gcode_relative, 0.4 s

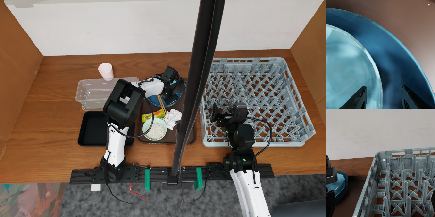R 242 -231 201, 100 8 -6, 7 -99 -12, 93. L 390 -14 43, 30 -29 -91, -89 -43 -16, 34. Camera -174 35 914, 50 0 -87, -2 -100 -1

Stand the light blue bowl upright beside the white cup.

T2 G91 G1 X0.4 Y-0.3 Z-0.2 A-0.2 B0.2 C0.2 S20.0
